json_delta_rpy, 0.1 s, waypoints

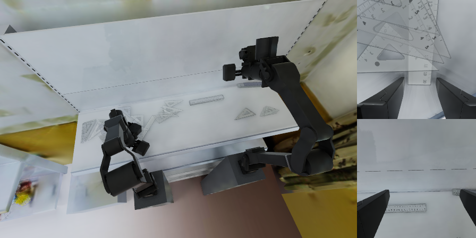R 362 -239 279, 77 -1 -63, -2 -100 0, 86. L 205 289 12, -2 -1 -100, -61 -79 2, 37. Camera -85 118 754, 47 -10 -87, -21 -98 0

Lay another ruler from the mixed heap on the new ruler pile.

{"right": {"position": {"x": 0.0, "y": 0.0, "z": 0.4}, "rotation": {"roll": 0.0, "pitch": -0.1, "yaw": 0.0}}, "left": {"position": {"x": 0.0, "y": 0.0, "z": -2.0}, "rotation": {"roll": 0.3, "pitch": 0.0, "yaw": -0.1}, "grip": 0.36}}
